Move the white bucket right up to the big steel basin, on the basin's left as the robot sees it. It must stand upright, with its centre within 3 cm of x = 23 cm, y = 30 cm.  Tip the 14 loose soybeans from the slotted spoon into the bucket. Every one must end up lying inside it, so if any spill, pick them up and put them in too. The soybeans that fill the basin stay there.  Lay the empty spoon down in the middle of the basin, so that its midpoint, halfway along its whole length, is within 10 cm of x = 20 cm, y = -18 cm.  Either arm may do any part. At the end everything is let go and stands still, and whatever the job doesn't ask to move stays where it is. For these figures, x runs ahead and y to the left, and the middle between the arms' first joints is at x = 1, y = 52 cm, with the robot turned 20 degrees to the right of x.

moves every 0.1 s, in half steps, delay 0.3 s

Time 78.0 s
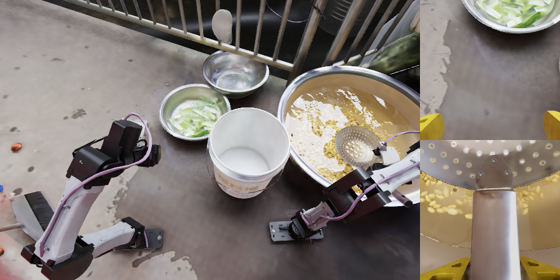C559 R639694327498598521600503497030 L444662342509578562599500486070

R500476516511498495490
R500482514508498497490
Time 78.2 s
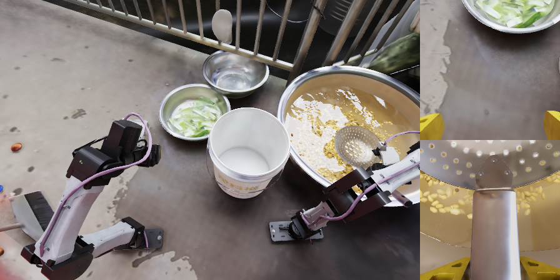C559 R639694327498598522600503497030 L444662342509578562599500486070

R499492508
hold
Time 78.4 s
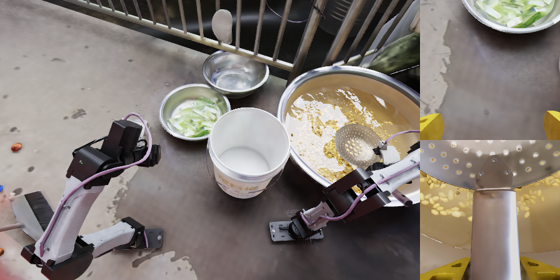C559 R639692328499597524600502497030 L444662342509578562599500486070

hold
hold
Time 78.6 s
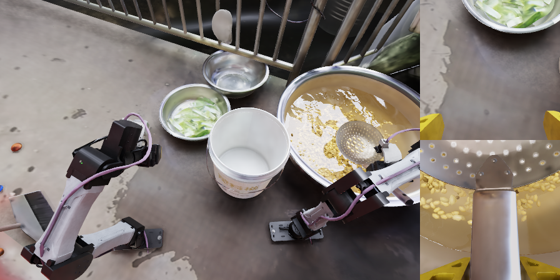C559 R639691329499597526600501497030 L444662342509578562599500486070

hold
hold
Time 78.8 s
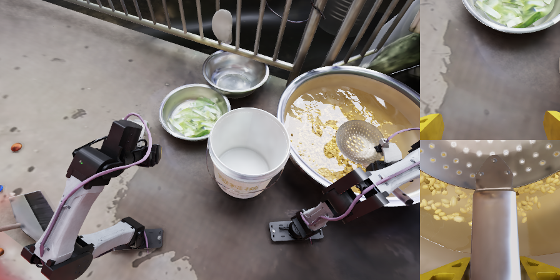C559 R639691329499596527600501498030 L444662342509578562599500486070

hold
hold
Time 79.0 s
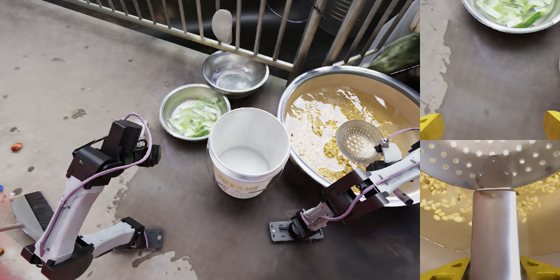C559 R639691329499596527600501498030 L444662342509578562599500486070

hold
R489494509502498498490
R478486517504496497490
R458470531507490495490
R440460543511488495490
R443464539510490497490
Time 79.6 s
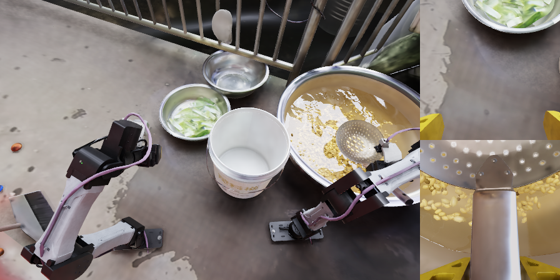C559 R638690330500596527600501499030 L444662342509578562599500486070

R440462541512492500490
R442460541512492498490
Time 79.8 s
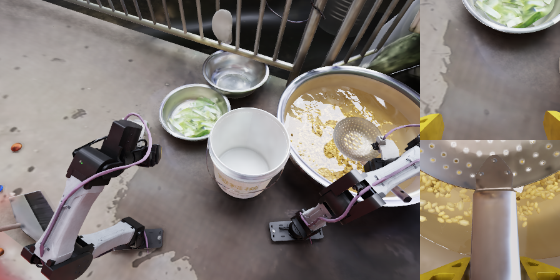C559 R635687333501596529600498504030 L444662342509578562599500486070

R437456549513490496490
R455462537512494498490
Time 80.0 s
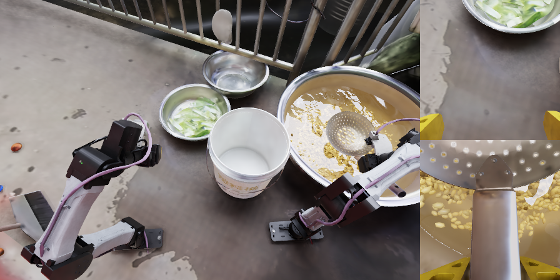C559 R630685335501595531600497507030 L444662342509578562599500486070

R455460535512496498490
R453460536512496498490
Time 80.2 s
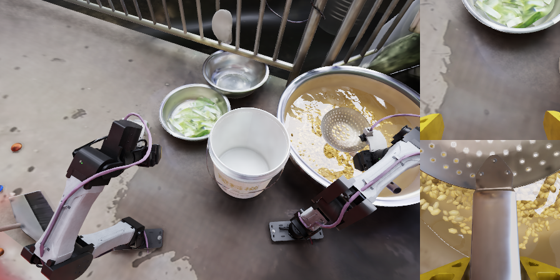C559 R626683338500595533599496511030 L444662342509578562599500486070

R442454545513492494490
R455462535511494495490
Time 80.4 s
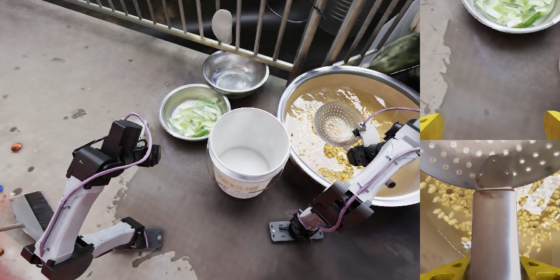C559 R620679342500593536599495514030 L444662342509578562599500486070

R458460531511496493490
R458460533511494493490
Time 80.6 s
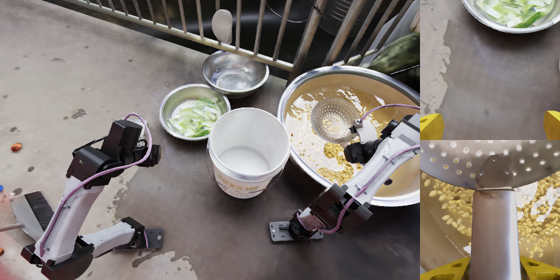C559 R615676345499592538598493519030 L444662342509578562599500486070

R446456542513490492490
R462462531511494493490
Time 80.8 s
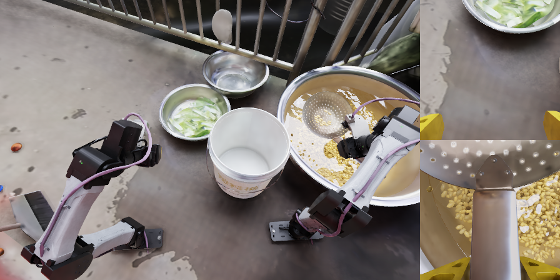C559 R612674347498591541597492522030 L444662342509578562599500486070

R464462528511496491490
R460460529511496489490
